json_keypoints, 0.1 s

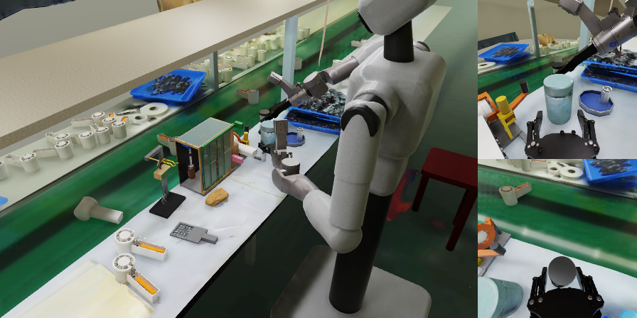R 516 -238 74, 72 25 -65, 34 -94 1, 55. L 404 -99 59, 63 -76 -14, -77 -64 0, 70. Camera -187 1022 825, 46 -69 -56, -84 -55 -1
{"right": {"points": [429.7, -268.2, 151.1, 503.4, -202.2, 73.4, 528.9, -273.1, 73.9]}, "left": {"points": [328.1, -7.5, 75.5, 369.9, -127.5, 59.2, 438.7, -70.1, 59.2]}}

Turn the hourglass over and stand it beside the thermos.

{"right": {"points": [430.2, -266.8, 152.2, 505.9, -206.5, 74.6, 527.2, -265.7, 74.9]}, "left": {"points": [328.0, -7.6, 75.5, 369.5, -127.8, 59.2, 438.8, -70.0, 59.1]}}
